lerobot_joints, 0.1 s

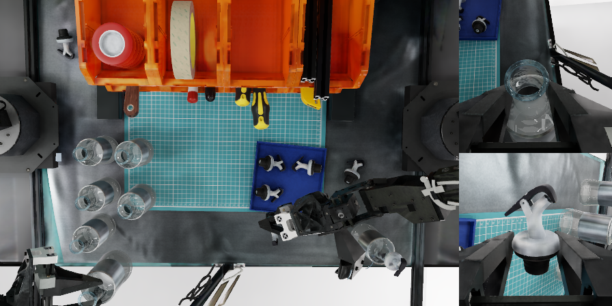R joints 26 0 48 0 -12 -79, -185 -81 127, -36 73 -58, -8 59 80, 31. L joints -71 -17 31 60 63 -89, -260 211 283, -6 -84 -54, -100 8 -1, 25. Camera -1 4 866, -7 0 -100, 1 -100 0
{"right_j1.pos": 25.6, "right_j2.pos": -0.3, "right_j3.pos": 47.7, "right_j4.pos": 0.3, "right_j5.pos": -11.8, "right_j6.pos": -79.3, "right_grip.pos": 55, "left_j1.pos": -70.8, "left_j2.pos": -16.8, "left_j3.pos": 30.5, "left_j4.pos": 60.3, "left_j5.pos": 63.4, "left_j6.pos": -89.3, "left_grip.pos": 45}

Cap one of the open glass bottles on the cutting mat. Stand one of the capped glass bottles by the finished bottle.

{"right_j1.pos": 25.2, "right_j2.pos": -0.9, "right_j3.pos": 48.5, "right_j4.pos": 0.8, "right_j5.pos": -15.8, "right_j6.pos": -75.9, "right_grip.pos": 36, "left_j1.pos": -66.2, "left_j2.pos": -15.1, "left_j3.pos": 31.8, "left_j4.pos": 62.3, "left_j5.pos": 58.5, "left_j6.pos": -90.2, "left_grip.pos": 22}
